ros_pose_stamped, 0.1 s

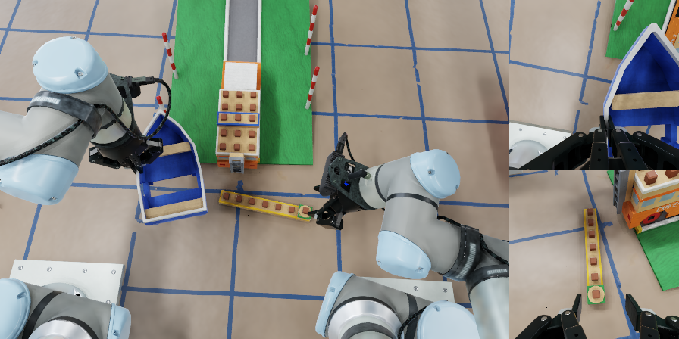R 268 -177 91, 11 46 -88, 97 -24 0, 59. L 278 187 216, 0 0 -100, 20 -98 0, 6. Camera -4 -44 900, 39 1 -92, 5 -100 1
right_pose: {position: {x: 0.2684, y: -0.1765, z: 0.0910}, orientation: {x: -0.763, y: -0.598, z: -0.193, w: 0.151}}
right_gripper: {position: 0.0591}
left_pose: {position: {x: 0.2781, y: 0.1872, z: 0.2164}, orientation: {x: -0.995, y: -0.102, z: -0.001, w: 0.001}}
left_gripper: {position: 0.0055}

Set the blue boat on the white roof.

right_pose: {position: {x: 0.2634, y: -0.1793, z: 0.0819}, orientation: {x: -0.749, y: -0.613, z: -0.196, w: 0.161}}
right_gripper: {position: 0.0596}
left_pose: {position: {x: 0.2781, y: 0.1874, z: 0.2166}, orientation: {x: -0.995, y: -0.102, z: -0.001, w: 0.001}}
left_gripper: {position: 0.0002}
